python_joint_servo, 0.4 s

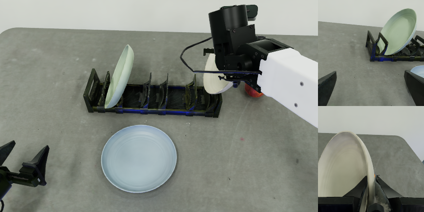R joints 26 97 84 -22 43 11, 478 -213 245, 81 -38 -44, -29 -92 26, 8. L joints -3 1 1 -10 8 -8, 237 267 127, 96 -17 -20, -14 -98 16, 88. Camera -25 -45 612, 64 6 -77, 9 -100 0
right.servo_j([0.451, 1.694, 1.459, -0.384, 0.759, 0.188])
right.gripper.move(0.008)
left.servo_j([-0.055, 0.011, 0.021, -0.183, 0.132, -0.136])
left.gripper.move(0.088)

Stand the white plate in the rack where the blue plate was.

right.servo_j([0.483, 1.729, 1.335, -0.228, 0.782, 0.208])
right.gripper.move(0.000)
